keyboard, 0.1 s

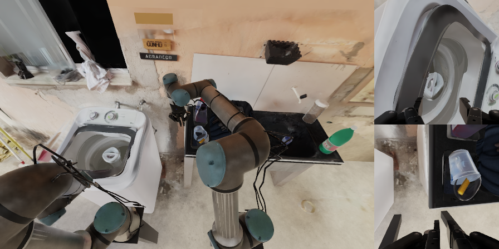R -17 773 623, 20 97 -15, 98 -20 -3, 14. L -613 876 372, 3 71 70, -17 -69 71, 58. Camera 1078, 1 78 62, 100 -2 0

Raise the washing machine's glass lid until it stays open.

R> x1 L> a4 f11 w1 i1 e1 j1 z6
